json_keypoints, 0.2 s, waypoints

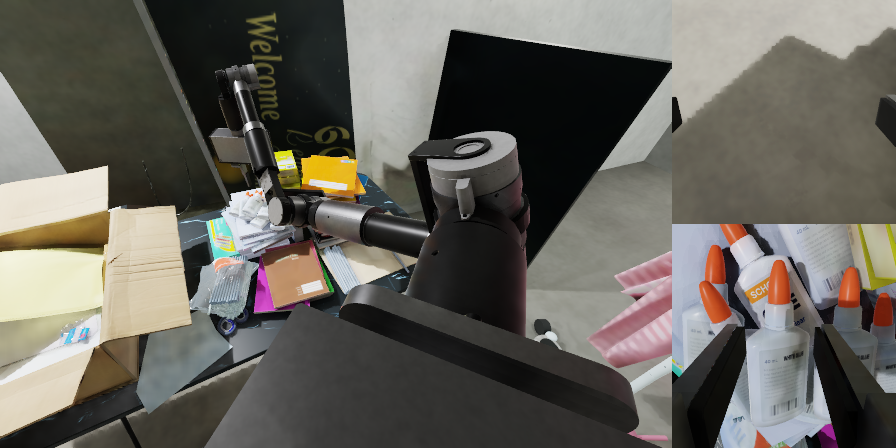R 647 -689 205, -4 -9 -100, -97 -23 6, 27. L 648 408 -288, 75 -1 -66, 0 -100 2, 82. Base. Head -66 41. Camera 97 -70 741, 31 -68 -66, -91 -42 0
{"right": {"points": [651.8, -678.4, 324.8, 669.9, -683.6, 203.9, 624.0, -694.3, 206.8]}, "left": {"points": [557.7, 409.4, -209.5, 648.3, 357.3, -287.6, 648.0, 459.3, -289.3]}, "base": [0.0, 0.0, 0.000], "head": [-1.146, 0.720]}

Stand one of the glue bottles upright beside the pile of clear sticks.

{"right": {"points": [652.5, -677.1, 314.6, 668.6, -684.0, 193.9, 625.3, -693.9, 196.8]}, "left": {"points": [557.3, 409.7, -210.0, 647.8, 357.5, -288.1, 647.8, 459.5, -289.6]}}
